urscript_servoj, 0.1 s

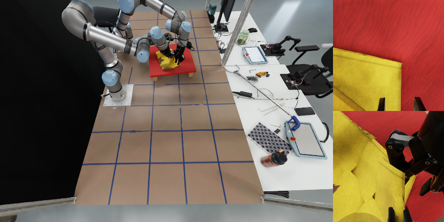R joints 91 -97 124 -136 -70 -57, 473 -142 229, 30 37 -88, 86 -50 8, 12. L joints -118 -127 -69 -80 79 -62, 539 -117 146, -18 -11 -98, 56 -83 0, 35. Camera 468 -1109 985, -3 50 -87, 100 0 -3
servoj([1.5802, -1.7001, 2.1605, -2.3679, -1.2174, -0.9892]) # right
rq_move(221) # right
servoj([-2.0563, -2.2142, -1.2124, -1.3942, 1.3743, -1.0745]) # left
rq_move(154) # left

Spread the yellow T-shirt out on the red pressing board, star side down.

rq_move(255) # right
servoj([-2.0674, -2.2155, -1.2584, -1.3434, 1.3731, -1.0861]) # left
rq_move(155) # left
